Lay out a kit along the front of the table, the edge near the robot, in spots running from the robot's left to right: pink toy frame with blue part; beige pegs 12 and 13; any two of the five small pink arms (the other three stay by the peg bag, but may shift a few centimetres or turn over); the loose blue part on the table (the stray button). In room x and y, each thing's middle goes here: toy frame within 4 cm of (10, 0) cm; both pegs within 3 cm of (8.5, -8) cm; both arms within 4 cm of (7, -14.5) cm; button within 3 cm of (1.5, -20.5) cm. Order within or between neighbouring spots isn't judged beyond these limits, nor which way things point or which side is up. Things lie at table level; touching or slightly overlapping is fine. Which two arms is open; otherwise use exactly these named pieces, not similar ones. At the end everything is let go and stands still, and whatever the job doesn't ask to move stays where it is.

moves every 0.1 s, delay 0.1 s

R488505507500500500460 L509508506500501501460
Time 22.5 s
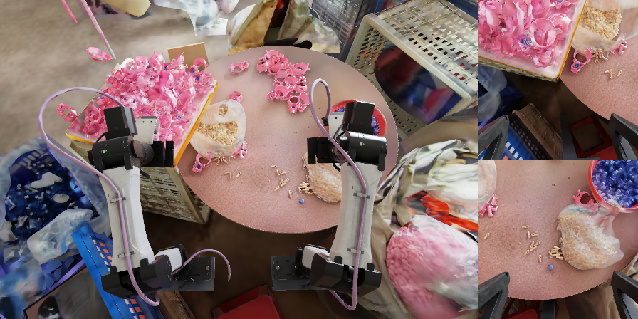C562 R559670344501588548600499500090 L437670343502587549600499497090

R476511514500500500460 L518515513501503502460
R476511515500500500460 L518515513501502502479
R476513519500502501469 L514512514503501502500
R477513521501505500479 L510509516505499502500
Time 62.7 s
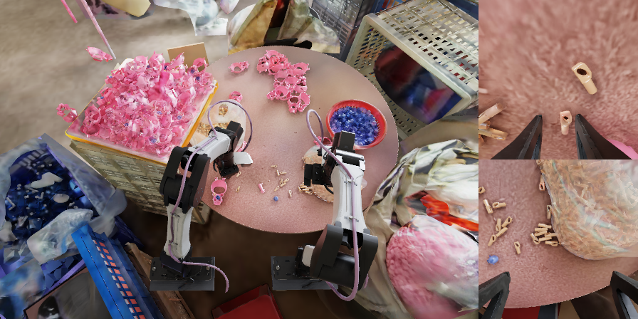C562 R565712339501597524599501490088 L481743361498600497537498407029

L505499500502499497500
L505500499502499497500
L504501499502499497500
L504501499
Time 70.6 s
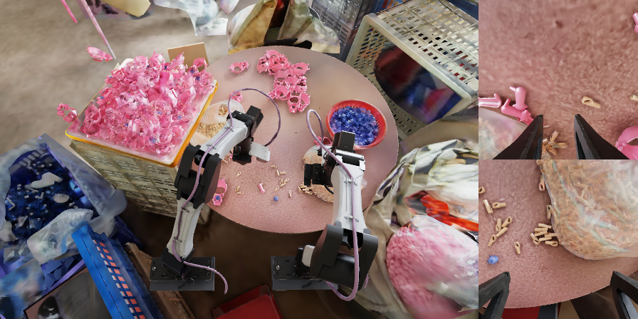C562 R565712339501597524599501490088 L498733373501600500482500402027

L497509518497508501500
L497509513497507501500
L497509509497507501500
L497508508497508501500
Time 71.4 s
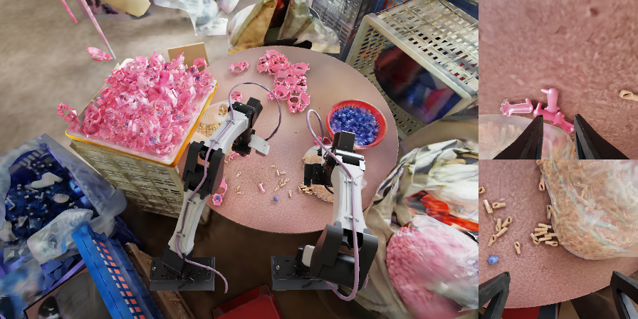C562 R565712339501597524599501490088 L499735382500600500470500405027

L498508503498505500500
L498507501497503500500
L498506501
L498506501
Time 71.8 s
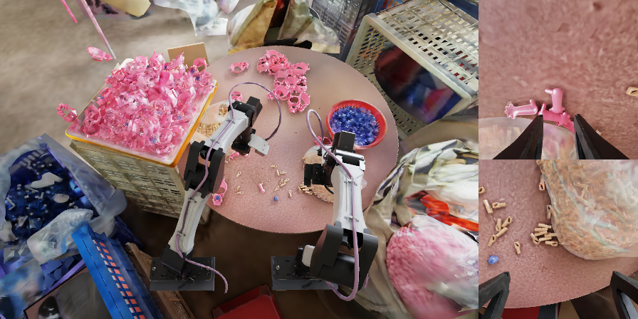C562 R565712339501597524599501490088 L499735383500600500466500406027

L497507499
L498507499
L498507499
L498507499
L498507499
L498507499
L498507499
L499506499
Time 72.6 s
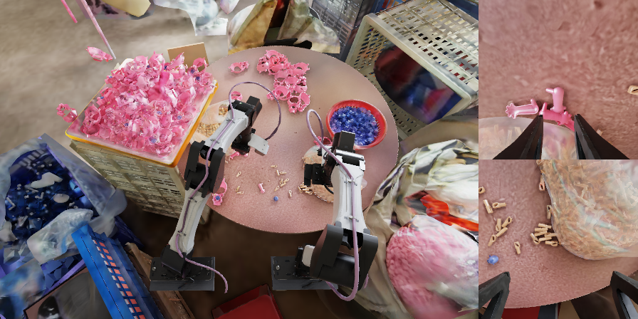C562 R565712339501597524599501490088 L498736383500600499466499406027

L499505499
L500505499
L500504499
L500505499
L500504499
L500504499
L500504499
L500505499
L500504499
L500504500
L500503500
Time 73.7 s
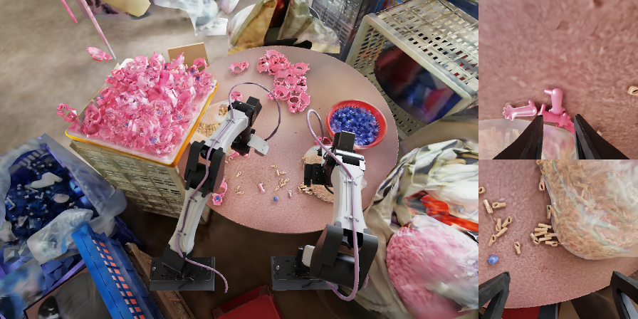C562 R565712339501597524599501490088 L498736383500600498466498406027

L500503500
L499502500
L499502500
L502507501500502500500
L504511501500503500500
L506514501500504500500
L505517501499505500500
L504517500499505500500
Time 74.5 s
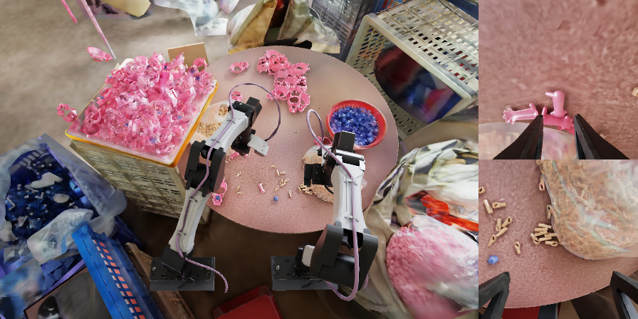C562 R565712339501597524599501490089 L498739384500600498464498407027

L503516500500505500500
L503512500500504500500
L503511499500503500500
L503511499
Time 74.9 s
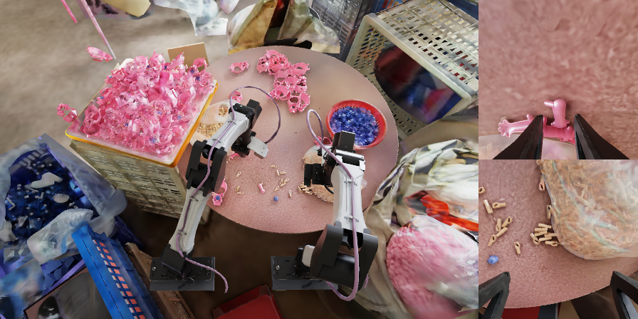C562 R565712339501597524599501490089 L499741384500600498461498408027

L502511499
L502510498
L502508499
L502508498
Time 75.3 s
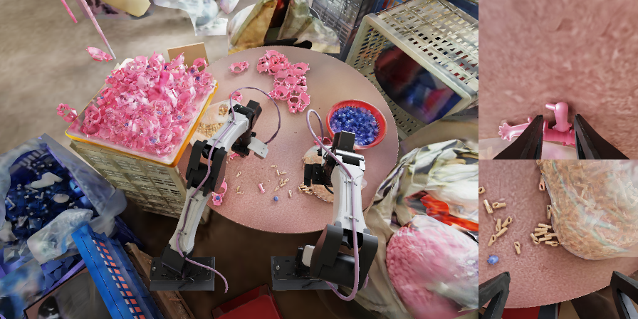C562 R565712339501597524599501490089 L499742384500600499461499408027

L501508497
L501507497
L501507497
L502506498
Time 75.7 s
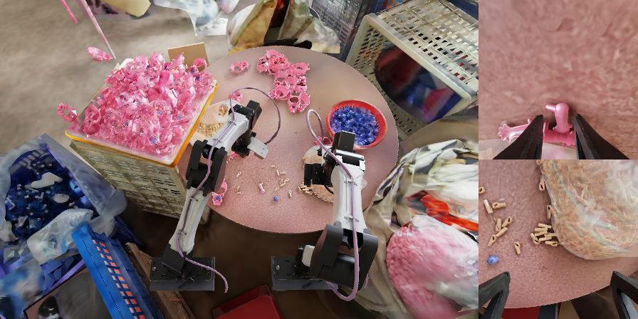C562 R565712339501597524599501490089 L499742384500600499461499408027

L502506498
L502506498
L502506498
L502506498
L502506498
L502506498
L501506498
L501504498
L501504498
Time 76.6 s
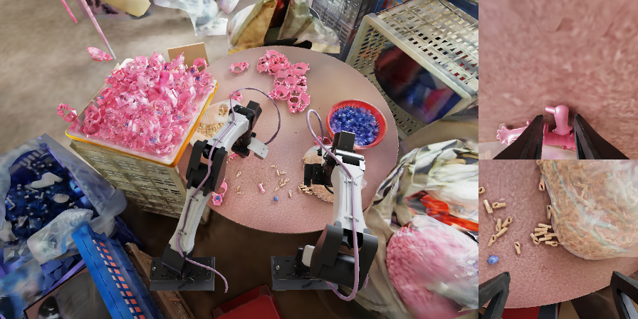C562 R565712339501597524599501490089 L499743384500600498460498408027

L501503498
L501502498
L501502498
L501502498
L501502498
L501502499
L501502499
L501501499
L503501498
L505501497
L504501497500501500479
L504501497500501500479
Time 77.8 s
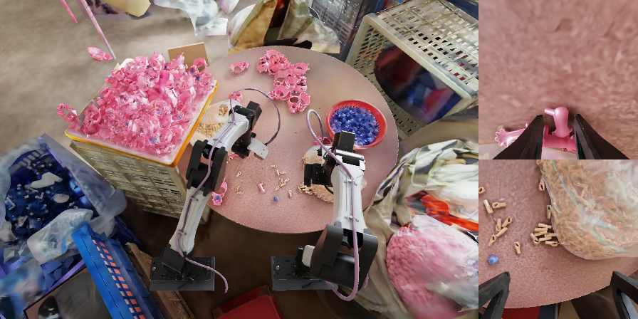C562 R565712339501597524599501490089 L499744384500600498460498408017

L504501497499501500490
L502501497
L502501497
L502501497
L507493495
L511486493
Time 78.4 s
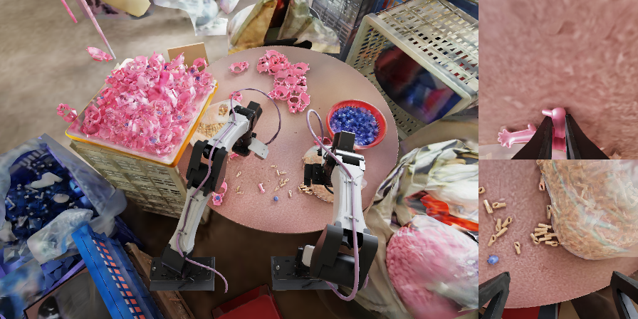C562 R565712339501597524599501490089 L499743384500600498460498408011

L514472487
L513460483
L507465486
L503468493502497499490
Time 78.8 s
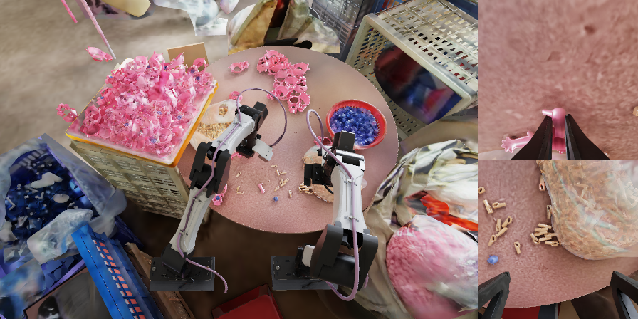C562 R565712339501597524599501490089 L504741379497600494457494410011

L500470500504496498490
L501470503505496497504
L500471504505497497500
L500472504505497497500
